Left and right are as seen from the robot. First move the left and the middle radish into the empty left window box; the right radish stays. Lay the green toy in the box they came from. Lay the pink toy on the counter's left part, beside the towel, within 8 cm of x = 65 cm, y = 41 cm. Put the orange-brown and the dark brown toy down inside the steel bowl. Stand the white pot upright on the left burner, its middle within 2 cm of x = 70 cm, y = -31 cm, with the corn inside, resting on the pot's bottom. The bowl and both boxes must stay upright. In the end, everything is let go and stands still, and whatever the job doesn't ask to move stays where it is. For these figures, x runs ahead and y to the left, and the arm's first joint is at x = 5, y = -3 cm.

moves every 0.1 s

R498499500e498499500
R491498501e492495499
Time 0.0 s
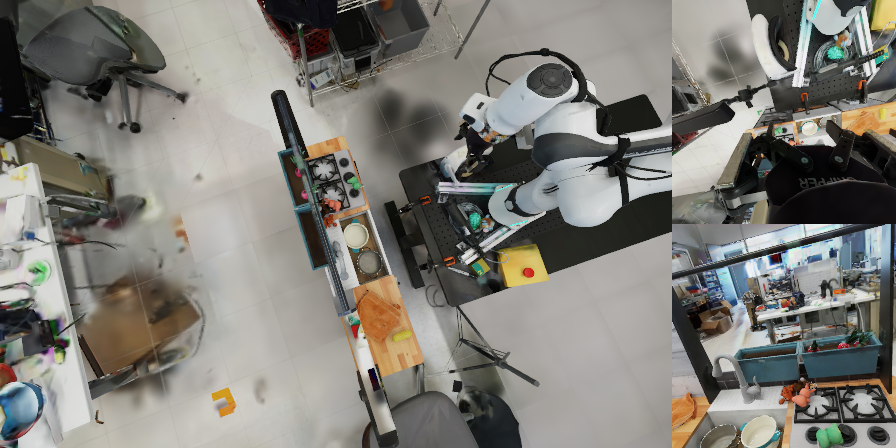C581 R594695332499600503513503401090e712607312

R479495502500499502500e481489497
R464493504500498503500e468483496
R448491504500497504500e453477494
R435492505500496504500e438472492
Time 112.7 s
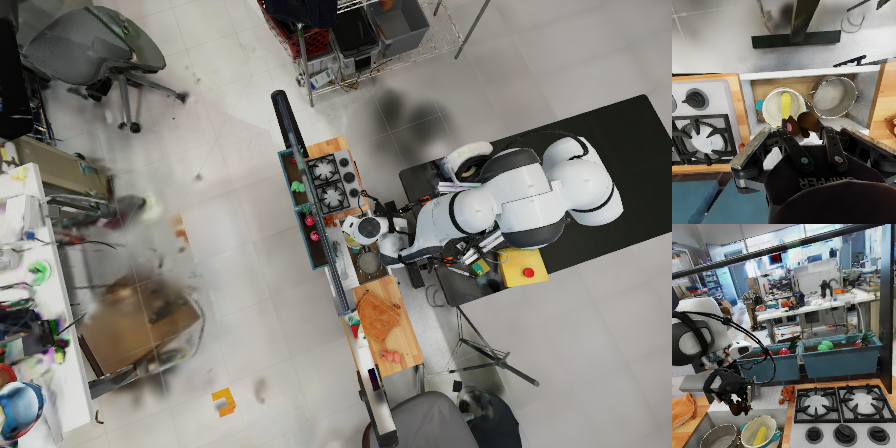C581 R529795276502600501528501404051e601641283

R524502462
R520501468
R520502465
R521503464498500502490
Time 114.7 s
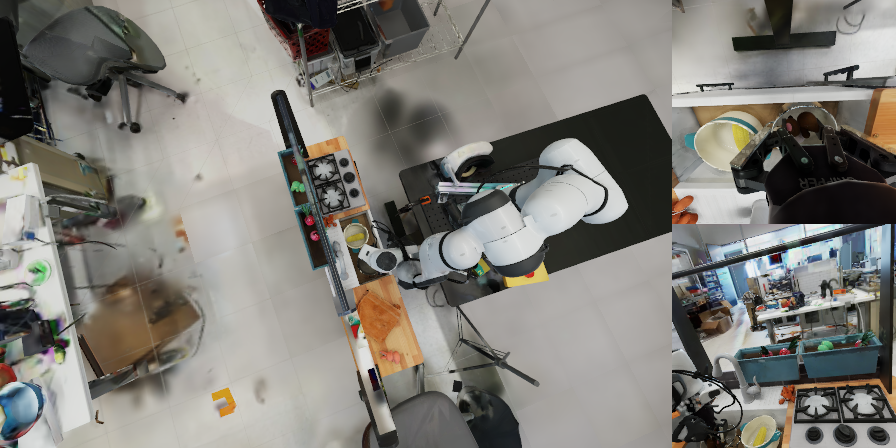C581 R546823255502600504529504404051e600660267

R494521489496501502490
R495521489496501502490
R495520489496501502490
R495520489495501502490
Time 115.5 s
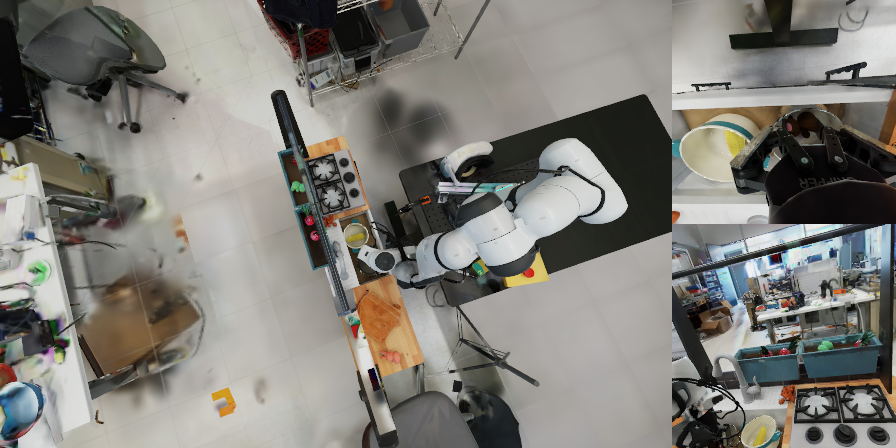C581 R546828254502600504529503404051e599666267

R496509490496501502490
R496508490496501502490
R497508492497500501490
R498506496
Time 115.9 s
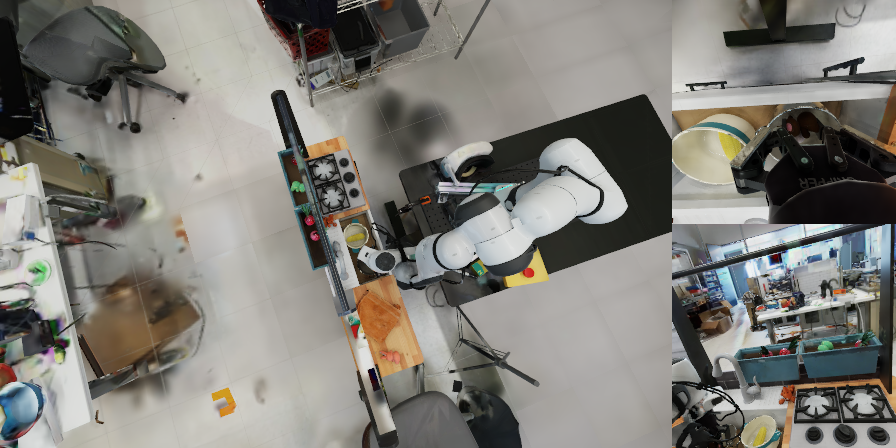C581 R545830252501600502527501404051e599667267

R498504498
hold
hold
hold
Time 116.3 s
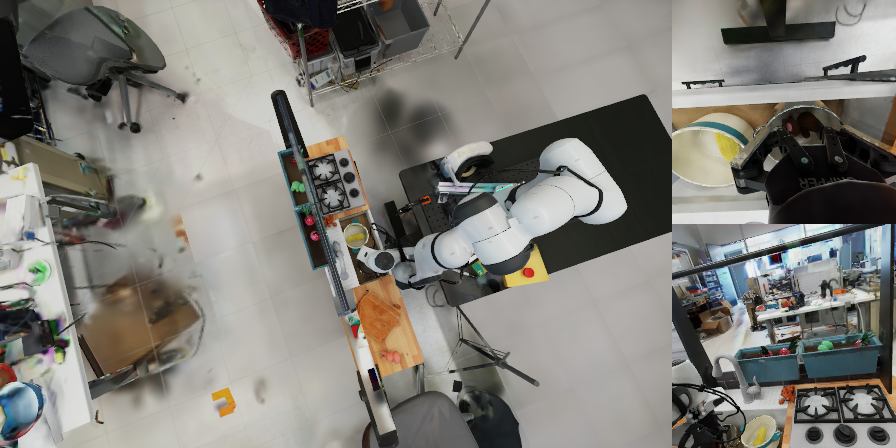C581 R544831252500600501528501404051e598669268

R501498500
R502498501
R502498501
R502498501
R502498501
R502498501
R502498501
R502498501
R502498501
R502498501
R502498501
R502498501
R501498500
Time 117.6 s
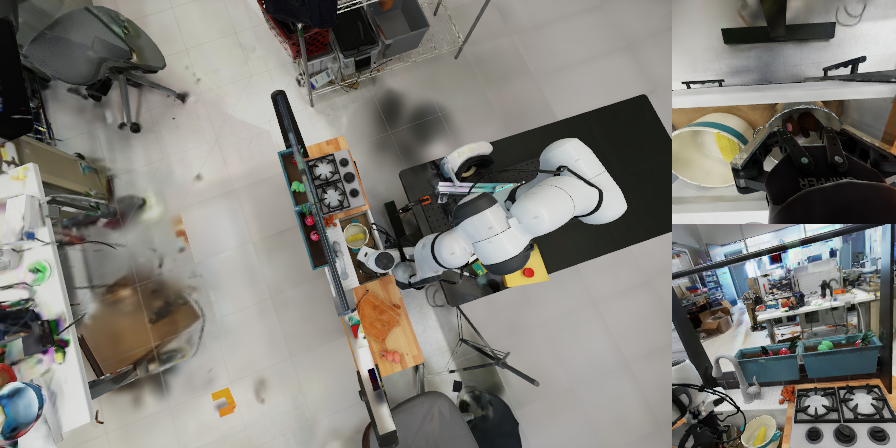C581 R544831252500600501529501404051e598669268

R501498500
R500498500
R500498500
hold
hold
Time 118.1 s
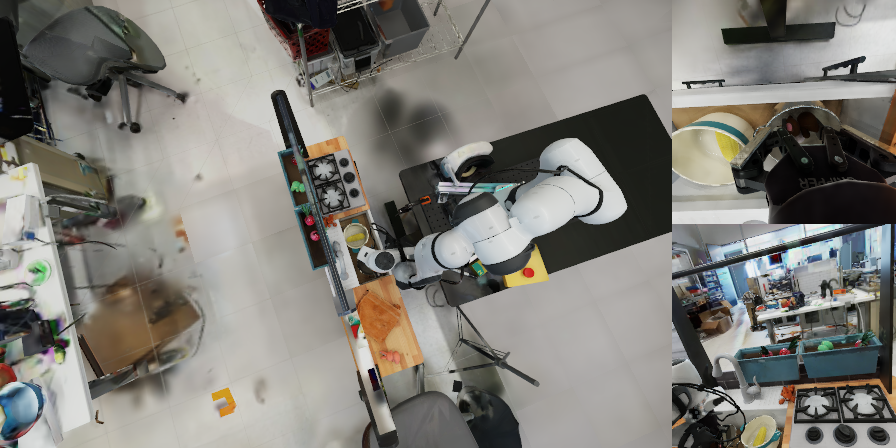C581 R544830252500600501529501404051e599668268

hold
hold
hold
R500500500500500500514
R500500500500500500514
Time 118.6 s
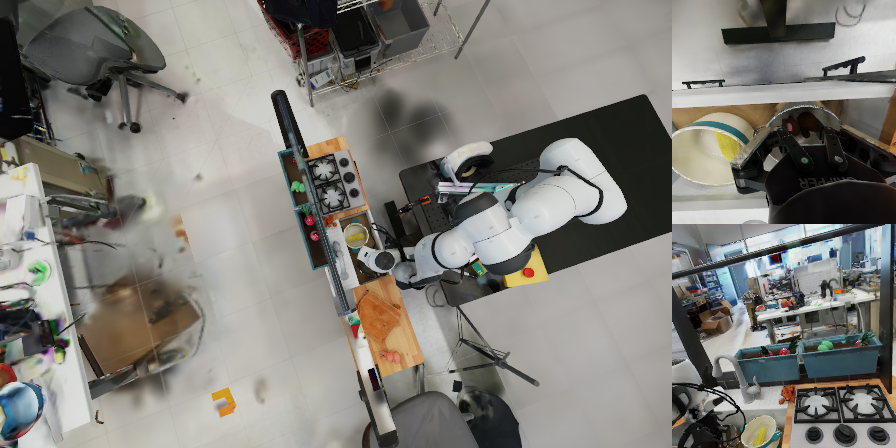C581 R544830252500600501529501404053e599668268

R500500500500500500514
R500500500500500500508
hold
hold
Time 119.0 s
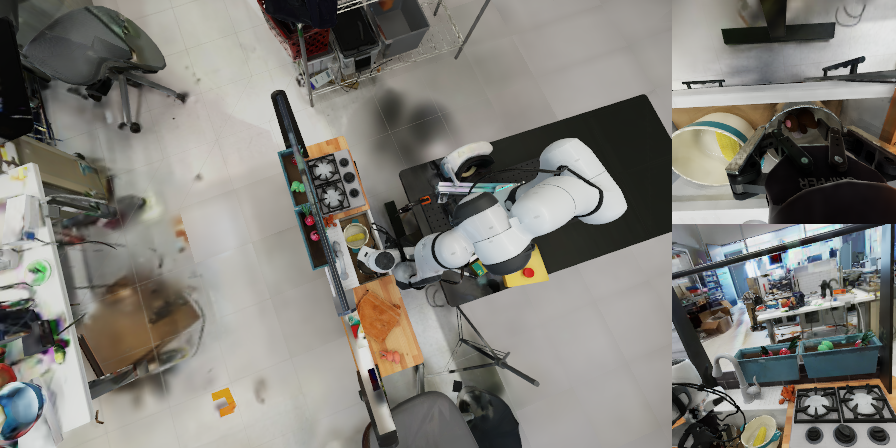C581 R544830252500600501529501404065e599667268

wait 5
R500483500
R500465500
R500445500
R502430501
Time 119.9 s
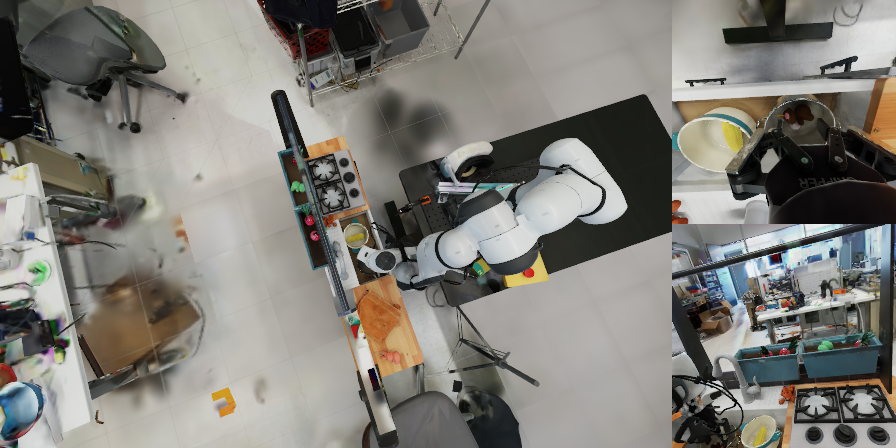C581 R543822251499600500528500404065e600661268

R498425511
R494425520
R488442531
R483459538
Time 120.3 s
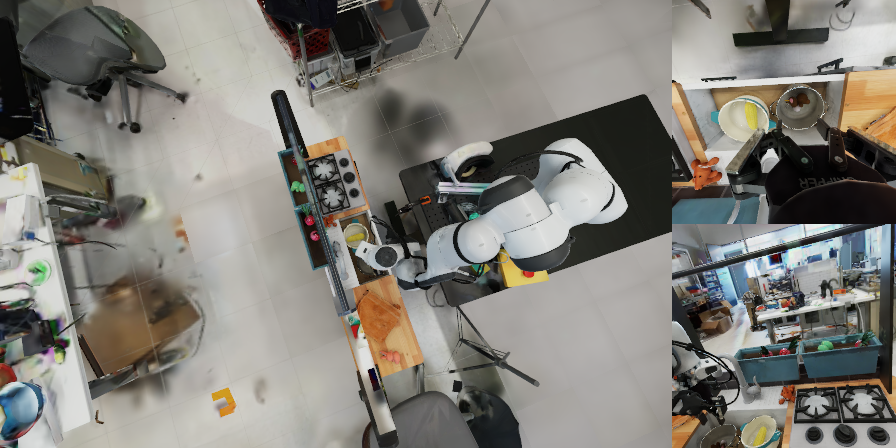C581 R540804254500600500528500404065e604646271

R480474541
R484487533
R480491532
R477491532
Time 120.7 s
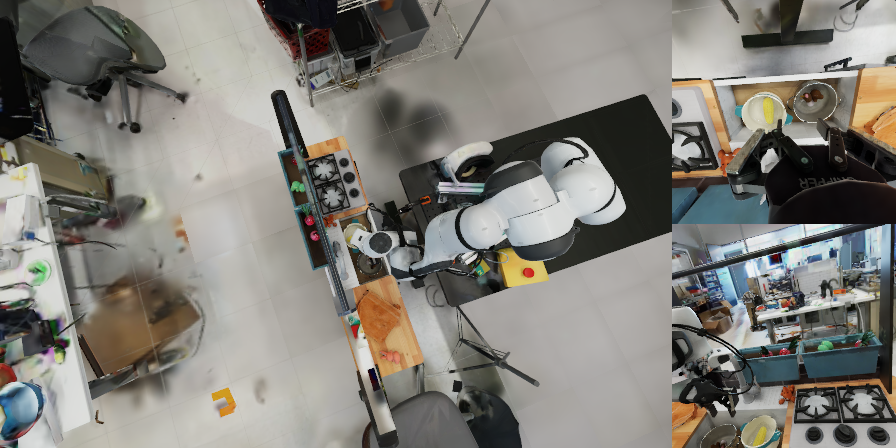C581 R535797265500600500527500404065e603641277

R472489535
R473491528
R469491529
R466491530
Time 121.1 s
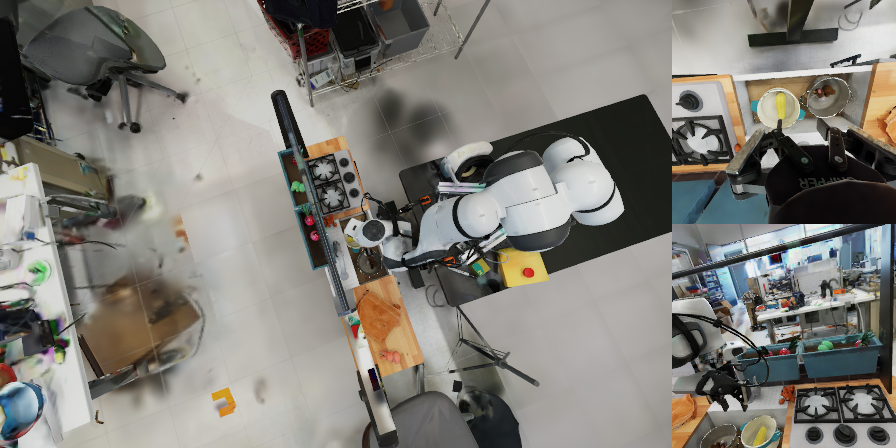C581 R530794274501600500527500404065e602640281

R462491533
R467494527
R463497527502499506500
R459500526503499511500
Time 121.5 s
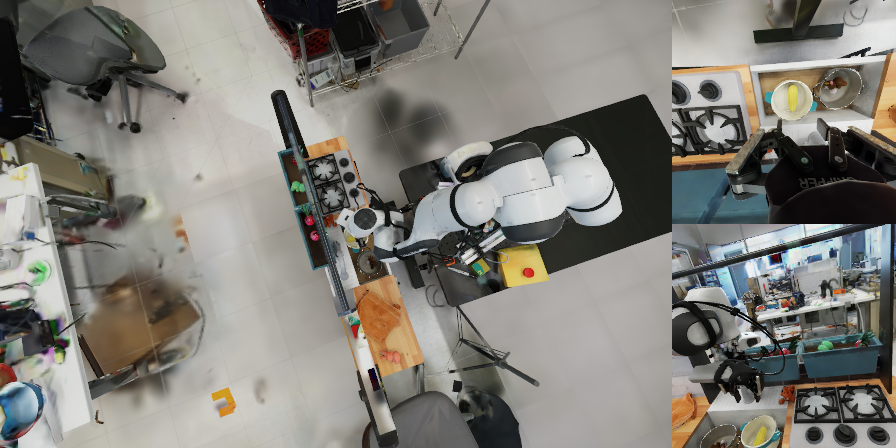C581 R521790283499600500526500404065e600640286

R457502525504499514500
R452506525505499518500
R451509523505500519500
R453512521505499518500
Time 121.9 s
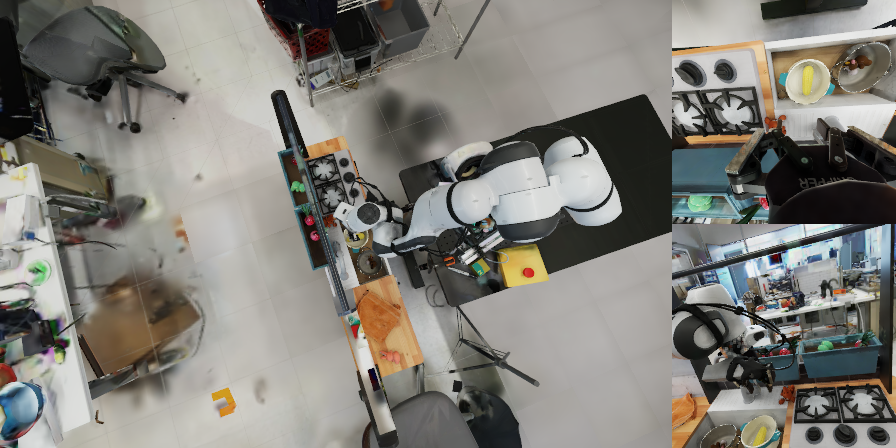C581 R511788289483599503524507403065e599641287

R463512514504499513500
R466512512503499512506
R467510510503499511506
R468509509503500511505
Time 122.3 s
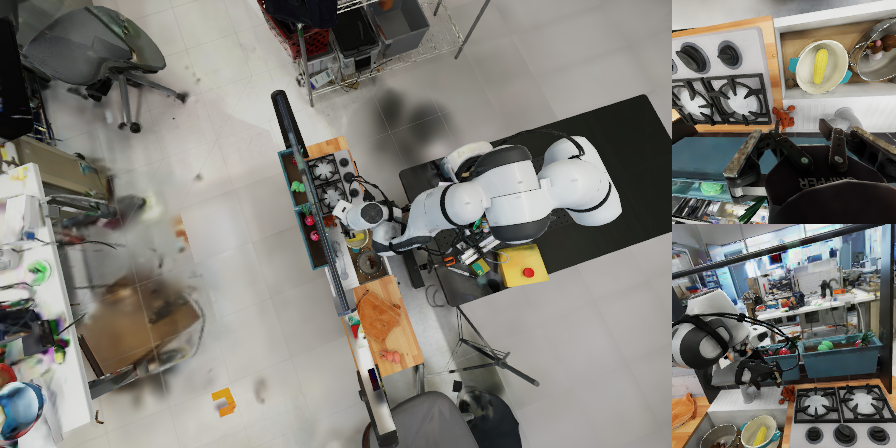C581 R505789292473596506523512404071e598645287

R470509509503500510500
R473509507502500509500
R475509506502500508500
R476509505502500508500
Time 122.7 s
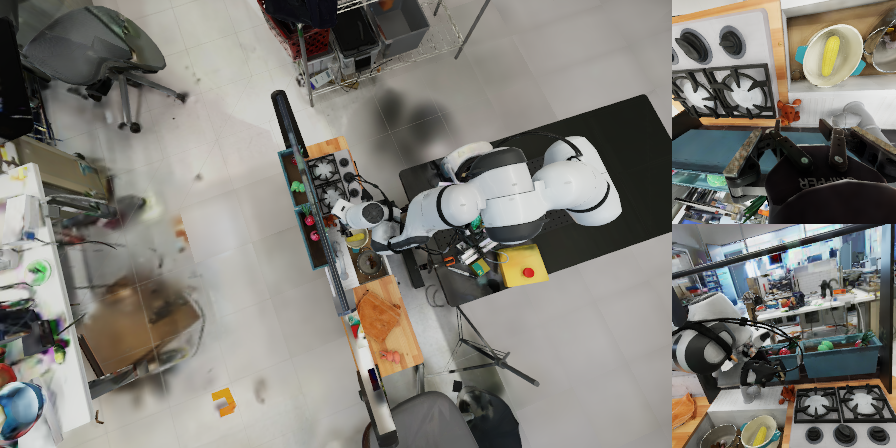C581 R501790294467594507523515404071e597648287

R476508505502501508500
R477508505501501507500
R480508504501501506500
R483508502501501505500
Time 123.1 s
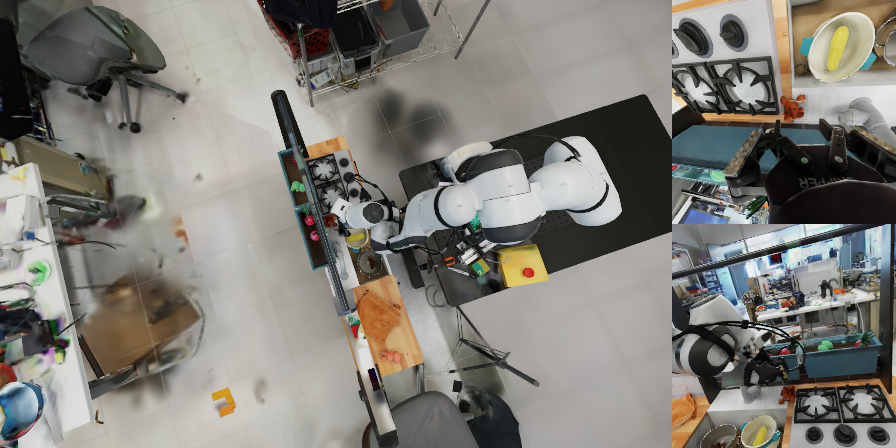C581 R498790295464593508522517404071e596649286

R485508501500501504500
R486508501500501504500
R487507500500501503500
R487507501500501503500
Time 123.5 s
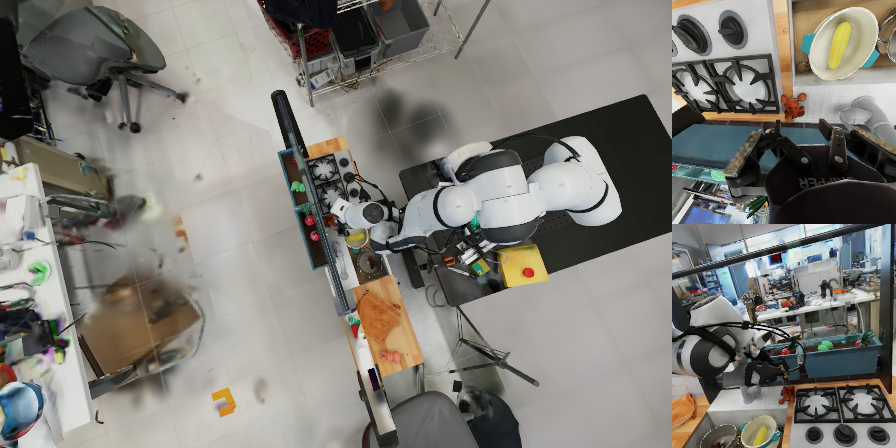C581 R497790295463592508521517404071e595650286

R489507501
R492506501
R495504501
R498501501
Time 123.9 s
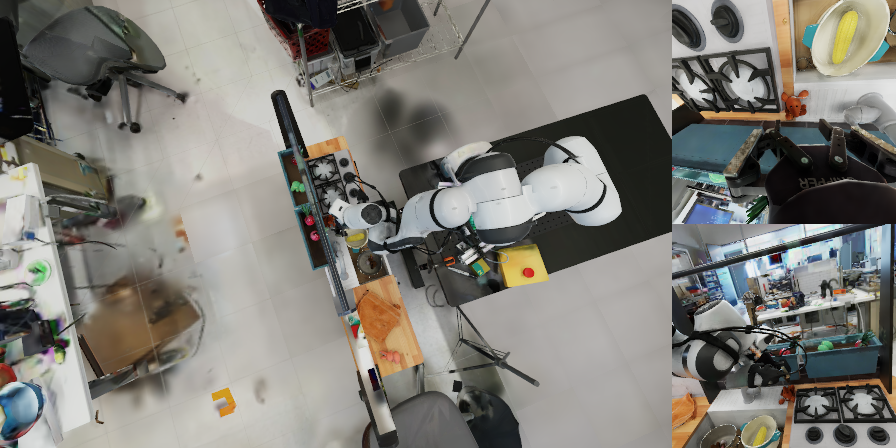C581 R494792296461592509520518404071e595653286

hold
R501497500
R501497500
R502498499
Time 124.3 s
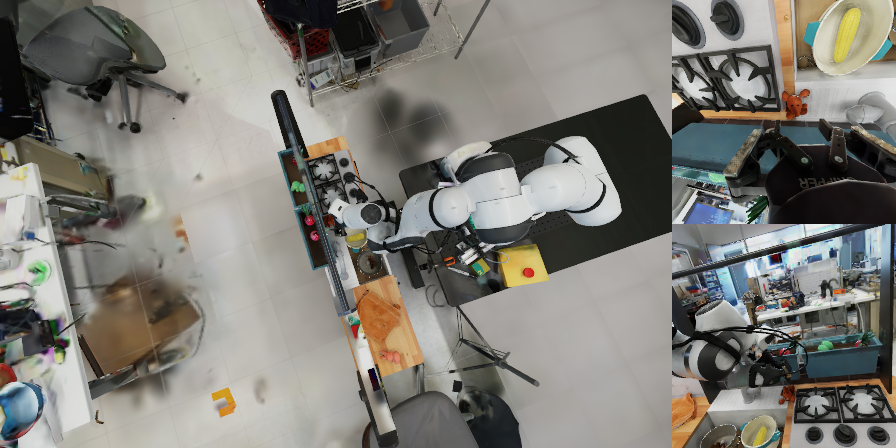C581 R494792296461591509521518404071e594654286

R502498499
R503498499
R503498500
R503498500
R503498500
R503498500
R503498500
R503498500
R503499500
R503500500
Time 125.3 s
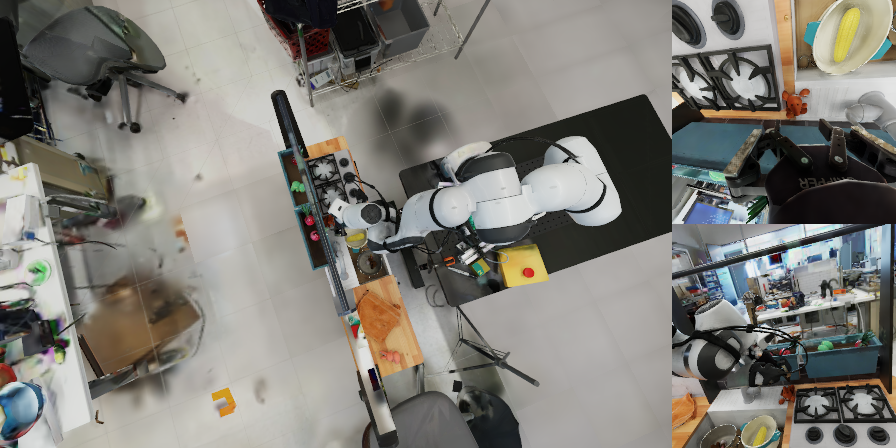C581 R494792296460591509521518404071e594653286

R503500500
R502500499
hold
hold
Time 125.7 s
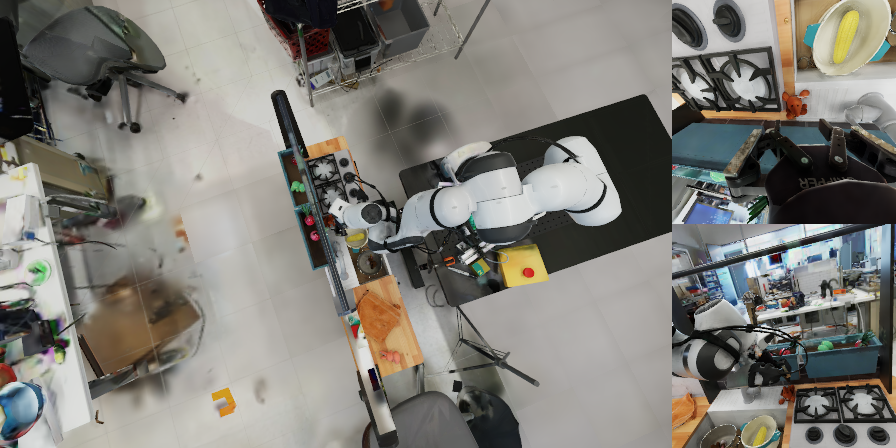C581 R494792296461592509521518404071e595653287

hold
hold
R495513498500499500487
R491523498500499499487
R489525498500500500489
